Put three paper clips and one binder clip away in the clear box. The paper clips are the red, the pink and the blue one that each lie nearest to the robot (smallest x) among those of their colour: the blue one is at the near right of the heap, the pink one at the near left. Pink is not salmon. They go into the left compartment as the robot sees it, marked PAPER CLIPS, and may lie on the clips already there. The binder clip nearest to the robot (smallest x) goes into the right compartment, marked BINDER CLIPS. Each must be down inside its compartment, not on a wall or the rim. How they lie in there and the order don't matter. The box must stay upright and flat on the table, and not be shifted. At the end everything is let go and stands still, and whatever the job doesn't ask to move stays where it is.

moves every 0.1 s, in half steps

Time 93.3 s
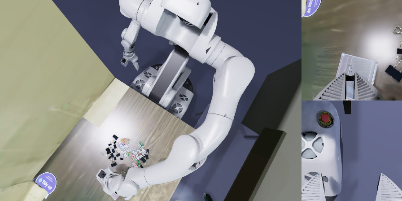C580 R454824384496600492416501554119e507678420 L430754175456588481548541578016e522629235 E500536

L502510503
L501504502
L501504502
hold
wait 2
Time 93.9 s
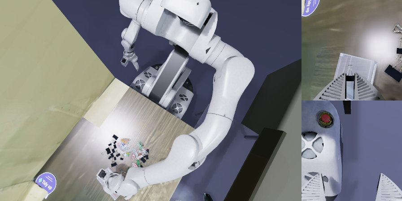C580 R454824384496600492416501554119e507678420 L430755176456588481548541578016e522629236 E500536

L501502502500500500514
L500502500500500500509
hold
hold
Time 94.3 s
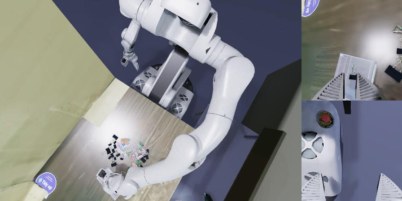C580 R454824384496600492416501554119e507678420 L430755176456588481548541578025e522629236 E500536

hold
hold
L503488501
L502474503
L509442506
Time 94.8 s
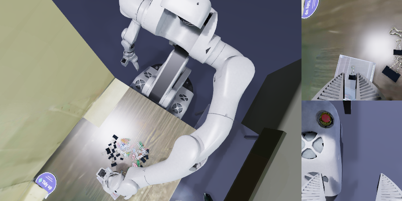C580 R454824384496600492416501554119e507678420 L430752178456588482549540577025e524626234 E500536

L515416509
L536420522498498501515
L555434536498498501515
L557454537501496502508
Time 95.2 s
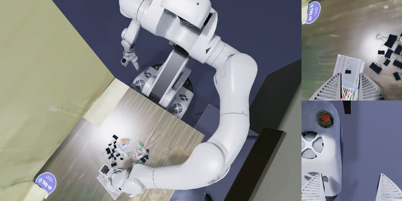C580 R454824384496600492416501554119e507678420 L438740185456588482549540577038e535611230 E500536

L547464529
L535478520
L523484513
L512490504
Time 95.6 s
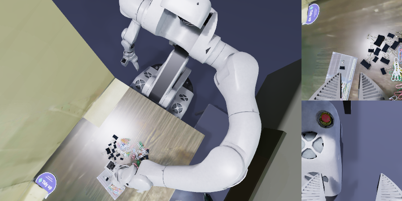C580 R454824384496600492416501554119e507678420 L444737189456588482549540577038e542605229 E500536

L505494497
L501496494
L501496497
L501496497
L502496496
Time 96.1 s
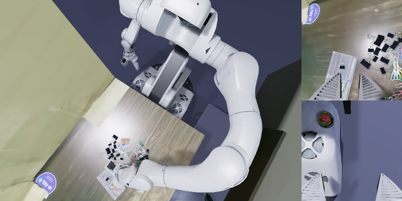C580 R454824384496600492416501554119e507678420 L445736189456588482548541578038e542605229 E500536

hold
hold
hold
hold
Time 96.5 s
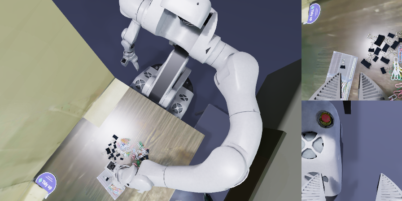C580 R454824384496600492416501554119e507678420 L445736189456588482548541578038e543605229 E500536

hold
hold
hold
hold
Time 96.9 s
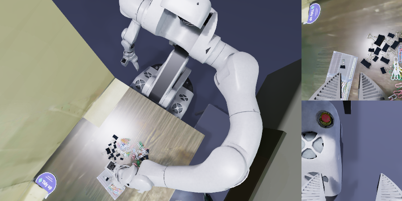C580 R454824384496600492416501554119e507678420 L445736189456588482548541578038e543605229 E500536

hold
hold
hold
hold
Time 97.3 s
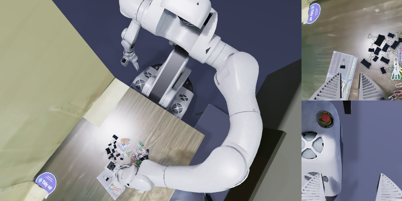C580 R454824384496600492416501554119e507678420 L445736189456588482548541578038e543605229 E500536

done
